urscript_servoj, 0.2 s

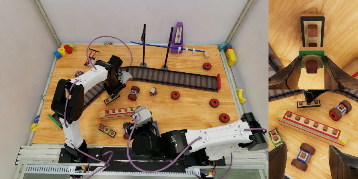R joints 97 75 60 -20 63 31, 99 33 241, 83 49 -26, 51 -86 0, 56. L joints -25 108 79 -52 4 29, 326 165 54, 12 -14 -98, -80 -60 -1, 30. Camera -178 10 953, 51 3 -86, 2 -100 -2
servoj([1.6994, 1.3090, 1.0472, -0.3531, 1.0933, 0.5475]) # right
rq_move(92) # right
servoj([-0.4288, 1.8918, 1.3869, -0.9052, 0.0713, 0.4999]) # left
rq_move(166) # left

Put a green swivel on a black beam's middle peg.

rq_move(91) # right
servoj([-0.4286, 1.8975, 1.3887, -0.9098, 0.0682, 0.4996]) # left
rq_move(200) # left
